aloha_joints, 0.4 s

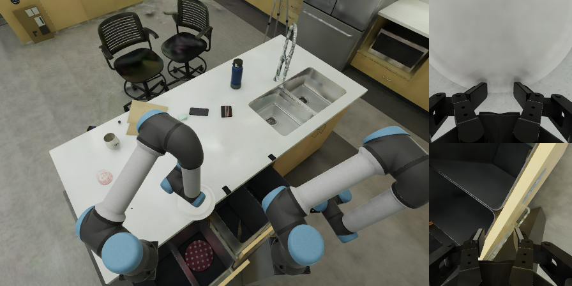R joints -251 -31 136 -173 -78 -49, 263 -489 44, 8 42 -90, -40 -82 -41, 40. L joints -218 -27 122 -186 -90 124, 433 135 24, 0 0 -100, -31 95 0, 40. Camera -127 4 1338, 55 -2 -84, -4 -100 0
[-3.799, -0.471, 2.132, -3.238, -1.569, 2.170, 0.47, -4.375, -0.533, 2.366, -3.017, -1.354, -0.851, 0.47]

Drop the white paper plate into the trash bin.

[-3.871, -0.462, 2.206, -3.318, -1.570, 2.097, 0.47, -4.492, -0.510, 2.314, -2.922, -1.315, -0.927, 0.48]
